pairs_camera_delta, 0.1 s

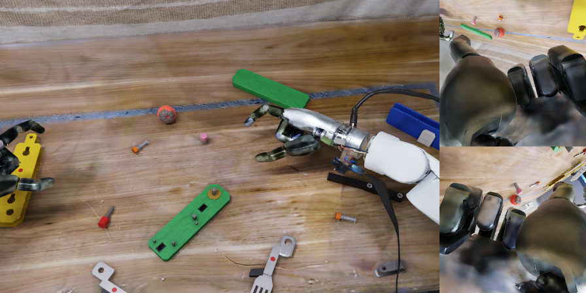R 76 -7 981, -87 41 26, 23 82 -53, 70, tips -18 -121 248, -18 -205 248, 5 -144 145, 30 -140 147, 46 -147 132. L -324 28 882, 71 12 70, -33 -82 46, 95, tips -58 114 236, -59 224 231, -22 150 141, 1 149 140, 15 160 128. Camera 881, 0 -57 -82

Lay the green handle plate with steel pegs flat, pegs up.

R: position x=-20 y=+16 z=-6 rotation rx=+3.4 ry=+1.0 rz=-9.3 grip=-3 thumb thumb_x=+1 thumb_y=-1 thumb_z=+0 index index_x=+1 index_y=+2 index_z=+0 | L: position x=+1 y=+2 z=-1 rotation rx=+0.1 ry=-0.1 rz=+0.4
